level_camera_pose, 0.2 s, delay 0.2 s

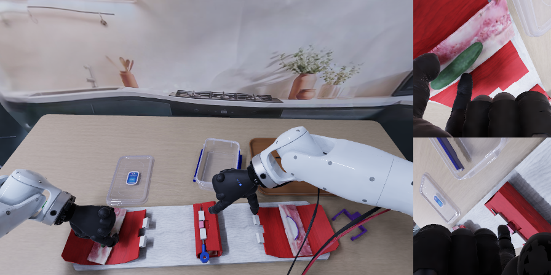R 67 576 318, 14 99 8, 99 -13 -2, 91, tips -43 -96 208, -35 -213 200, -10 -146 111, 0 -145 100, 18 -139 91. L -291 661 245, -5 98 -17, 100 6 3, 37, tips 13 126 204, 13 170 197, -2 137 116, 12 137 103, 26 136 94. Camera 698, 0 72 69, 100 0 0
R517644330514599508599487498091t500500500i500500500m500500500r500500500l500500500 L427665311495598483600506503037t500500500i500500500m500500500r500500500l500500500

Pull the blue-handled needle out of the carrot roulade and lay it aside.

R517644330514599508599486498094 L431655310495598483600506503042t501501500i500499500
